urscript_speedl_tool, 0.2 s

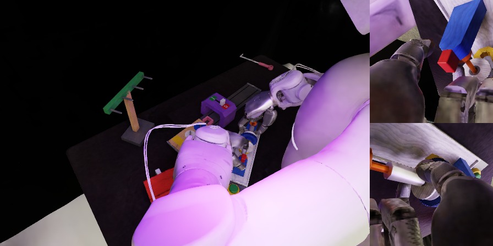R 244 622 501, -1 97 -23, 85 -11 -51, 15, tips -53 -84 193, -47 -102 193, -28 -77 100, -9 -79 93, 10 -87 83. L 181 594 367, 34 94 -7, 20 0 98, 37, tips -52 73 198, -51 120 198, -23 75 103, -3 77 97, 16 85 87. Camera 703, 0 75 66, 100 1 0

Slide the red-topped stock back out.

speedl(in_tool([0.000, 0.000, 0.000, 0.00, 0.00, 0.00]), a=5) # right
rq_move(255) # right
set_thumb([0.000, 0.000, 0.000]) # right
set_index([0.000, 0.000, 0.000]) # right
set_middle([0.000, 0.000, 0.000]) # right
set_ring([0.000, 0.000, 0.000]) # right
set_little([0.000, 0.000, 0.000]) # right
speedl(in_tool([0.004, -0.025, -0.001, 0.00, 0.00, 0.00]), a=5) # left
rq_move(154) # left
set_thumb([0.000, 0.000, 0.000]) # left
set_index([0.000, 0.000, 0.000]) # left
set_middle([0.000, 0.000, 0.000]) # left
set_ring([0.000, 0.000, 0.000]) # left
set_little([0.000, 0.000, 0.000]) # left
